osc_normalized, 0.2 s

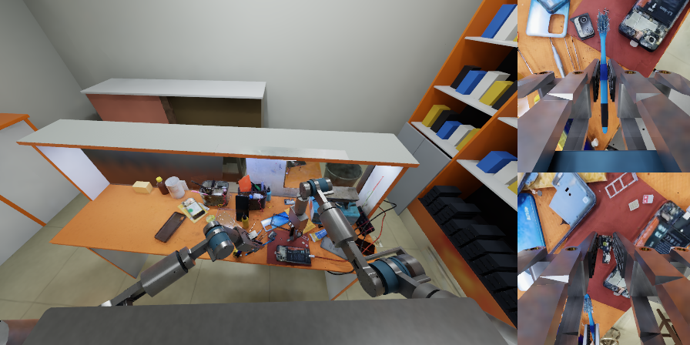R 475 -171 37, 0 0 -100, -92 -39 0, 19. L 429 -8 47, 23 -44 -87, -89 -46 -1, 9. Base. Camera 56 2 876, 73 -1 -68, -2 -100 -1

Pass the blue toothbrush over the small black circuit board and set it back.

[-0.018, -0.025, -0.004, 0.004, -0.001, -0.504, 0.72, -0.004, 0.019, -0.090, 0.004, 0.004, 0.016, 1.00, 0.000, 0.000, 0.000]
